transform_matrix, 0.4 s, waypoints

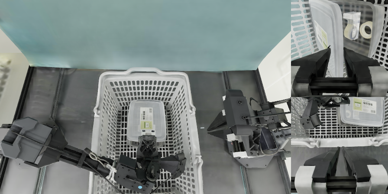R -26 -185 344, -1 56 -83, 100 1 0, 0. L -9 -9 149, 72 -1 -70, -70 5 -72, 20. Camera -142 8 840, 40 -2 -92, 0 -100 2
right matrix: -0.011 1.000 -0.006 -0.026 0.829 0.012 0.560 -0.185 0.560 0.001 -0.829 0.344; gripper: 0.000
left matrix: -0.041 -0.697 0.716 -0.009 -0.999 0.047 -0.011 -0.009 -0.026 -0.716 -0.698 0.149; gripper: 0.020

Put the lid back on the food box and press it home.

right matrix: -0.011 1.000 -0.006 -0.026 0.828 0.013 0.560 -0.185 0.561 0.001 -0.828 0.344
left matrix: -0.042 -0.707 0.706 -0.010 -0.999 0.040 -0.019 -0.007 -0.015 -0.706 -0.708 0.151; gripper: 0.023
